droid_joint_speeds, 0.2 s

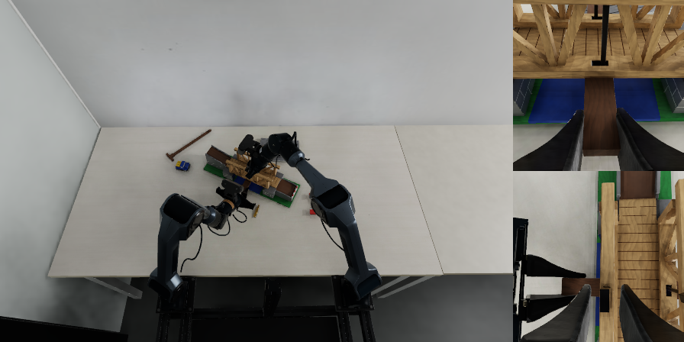R joints 32 129 -117 24 62 -38, 426 44 139, 14 47 -87, 88 -46 -10, 22. L joints -33 117 -37 -6 -46 1, 384 73 42, 78 -40 -48, -46 -89 -1, 23. Camera -170 17 1070, 53 0 -85, -1 -100 -1

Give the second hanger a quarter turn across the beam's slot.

[0.00, -0.01, 0.06, 0.01, -0.05, -0.02, 0.77, 0.00, 0.00, 0.00, 0.00, 0.00, 0.00, 1.00]
